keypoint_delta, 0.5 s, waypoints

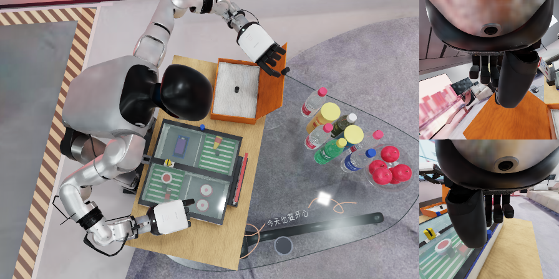R -95 1179 100, 6 97 25, 94 -13 30, 35, tips 6 87 208, -10 172 200, -14 78 131, -32 79 122, -52 87 116. L 217 1050 532, 39 87 -31, -17 39 90, 33, tips -57 -94 195, -71 -173 185, -50 -79 119, -66 -79 108, -83 -83 96. Camera 1457, 0 96 27, 100 0 0

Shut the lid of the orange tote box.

R500500500496501499504500501t500500500i500499500l500500500 L502488466553473557535502547t500499500i500501500m500500500r500500500l500500500
